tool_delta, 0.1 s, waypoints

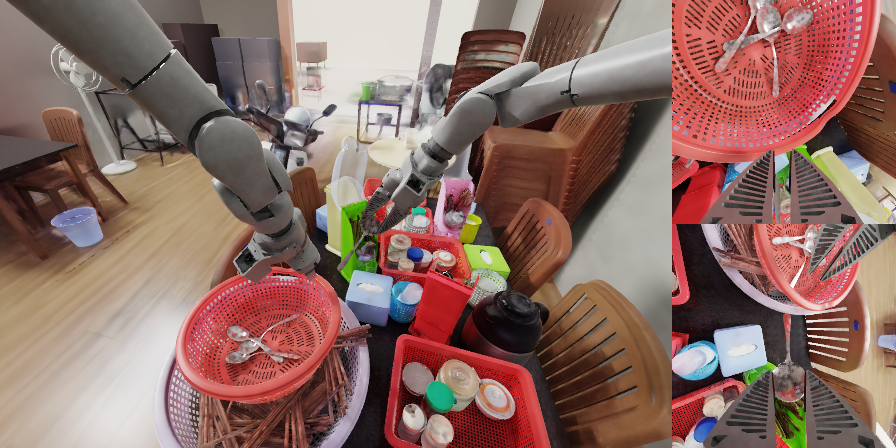R 97 411 572, -43 88 21, -81 -48 34, 40. L -63 469 452, 14 90 41, -61 -26 75, 20. Base. Camera 746, 0 58 81, 100 -1 0

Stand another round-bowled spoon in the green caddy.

R497500497501497494460 L510504502502503499499 B500500500
